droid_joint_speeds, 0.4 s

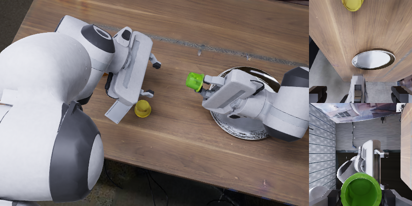R joints -61 80 75 -129 52 140 -10, 492 35 241, 0 97 25, 0 25 -97, 49. L joints 0 11 6 -132 -64 114 4, 495 172 206, 2 -81 -58, 100 2 0, 77. Camera 76 66 1042, 38 9 -92, 24 -97 0

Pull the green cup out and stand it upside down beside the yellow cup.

[0.00, 0.00, 0.00, 0.00, 0.00, 0.00, 0.00, 0.39, 0.08, 0.06, -0.04, 0.06, -0.39, -0.51, 0.11, 0.00]
